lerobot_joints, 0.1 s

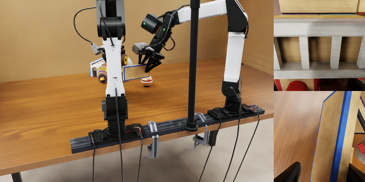R joints 46 93 78 -49 -12 -61, 243 57 180, 14 46 -87, 92 26 29, 50. L joints -13 104 97 -85 0 -65, 312 172 176, -5 0 -100, 78 -63 -4, 63. Camera -722 420 517, 87 -30 -40, -33 -95 -1
{"right_j1.pos": 45.7, "right_j2.pos": 92.7, "right_j3.pos": 78.5, "right_j4.pos": -49.0, "right_j5.pos": -11.9, "right_j6.pos": -61.2, "right_grip.pos": 52, "left_j1.pos": -12.6, "left_j2.pos": 104.3, "left_j3.pos": 96.9, "left_j4.pos": -85.2, "left_j5.pos": 0.3, "left_j6.pos": -65.4, "left_grip.pos": 66}

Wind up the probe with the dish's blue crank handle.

{"right_j1.pos": 52.9, "right_j2.pos": 88.5, "right_j3.pos": 74.4, "right_j4.pos": -47.7, "right_j5.pos": -1.6, "right_j6.pos": -40.8, "right_grip.pos": 52, "left_j1.pos": -12.6, "left_j2.pos": 104.3, "left_j3.pos": 96.9, "left_j4.pos": -85.2, "left_j5.pos": 0.2, "left_j6.pos": -65.4, "left_grip.pos": 24}
